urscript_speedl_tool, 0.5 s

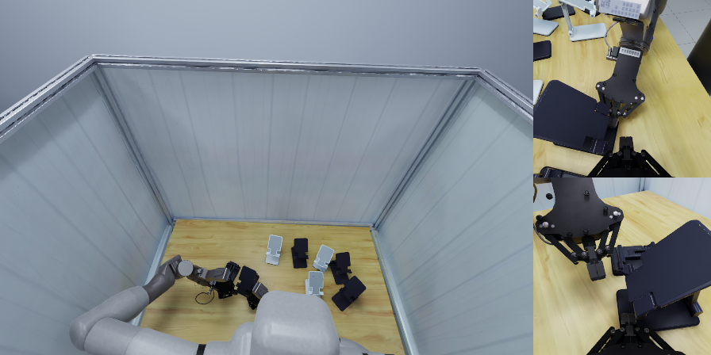R -51 1159 357, -74 49 47, 53 -1 85, 0. L -100 1105 344, 77 61 -17, -21 0 -98, 0. Camera 1178, 2 73 68, 100 -3 0

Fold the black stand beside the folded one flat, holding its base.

speedl(in_tool([0.000, 0.000, 0.000, 0.00, 0.00, 0.00]), a=5) # right
rq_move(255) # right
speedl(in_tool([0.013, -0.070, 0.002, 0.00, 0.00, 0.00]), a=5) # left
rq_move(255) # left
